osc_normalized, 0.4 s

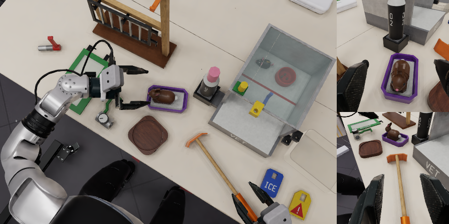R 223 -183 140, 41 85 -32, 89 -46 -6, 43. L 322 142 104, 58 -77 -26, -80 -60 0, 77. Camera 145 -36 849, 20 12 -97, 52 -85 0

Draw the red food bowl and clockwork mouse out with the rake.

[-0.052, -0.132, -0.214, -0.070, -0.020, 0.052, -0.03, 0.000, 0.000, 0.000, 0.000, 0.000, 0.000, -0.86]
